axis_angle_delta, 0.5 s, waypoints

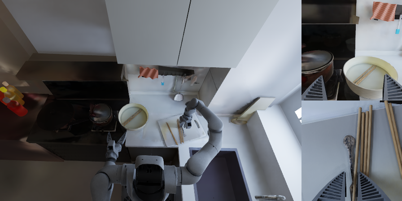R 510 -314 44, -1 0 -100, -12 99 0, 24. L 348 255 236, 94 -1 -33, 1 -100 3, 119. Camera -139 9 1412, 57 -1 -82, 2 -100 2

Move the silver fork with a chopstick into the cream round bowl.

right position: 0.1 -0.3 -1.2; rotation: 0.18 -0.89 -0.41 0.2; gripper: 2.6
